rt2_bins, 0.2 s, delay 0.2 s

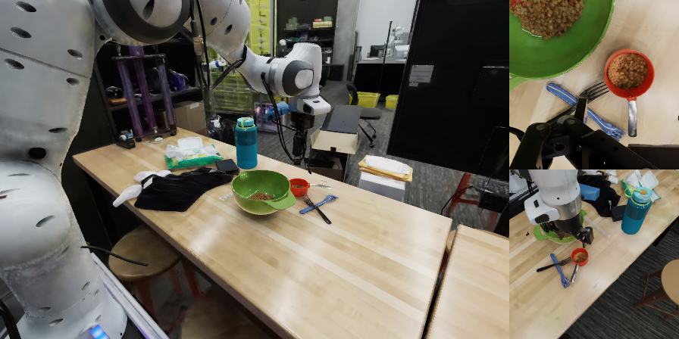R 661 -116 139, -1 0 -100, 94 34 -1, 88. Camera -27 -459 497, 70 54 -46, 60 -80 -2

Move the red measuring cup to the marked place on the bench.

0 132 130 105 127 128 125 0
